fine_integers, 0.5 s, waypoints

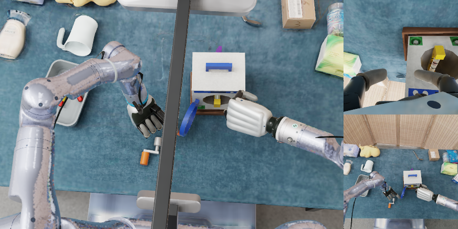R 376 -173 156, 58 -15 -80, 3 99 -16, 41, tips 2 97 119, -10 133 140, -17 88 82, -34 80 76, -54 84 76. L 309 13 93, -44 -87 -24, 15 19 -97, 30, tips -9 98 123, 7 124 147, 12 80 78, 30 77 73, 48 81 67. Camera 2 -10 1221, 30 3 -95, 9 -100 0
37597,-17303,15588,-334,25097,-2139,4139,157,9653,11852,-982,13280,14017,-1654,8783,8202,-3376,7963,7554,-5374,8423,7565,30927,1260,9324,-5838,-22122,17515,2998,-926,9825,12315,735,12361,14664,1234,8035,7767,3047,7682,7270,4774,8126,6666

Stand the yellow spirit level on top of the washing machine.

38481,-9951,9895,-3537,22304,-2334,2712,210,9927,11437,-964,12710,13893,-1654,8783,8202,-3376,7963,7553,-5374,8423,7564,30926,1260,9325,-5839,-22113,17517,0,-921,9794,12360,735,12353,14662,1232,8036,7761,3046,7682,7269,4772,8127,6661
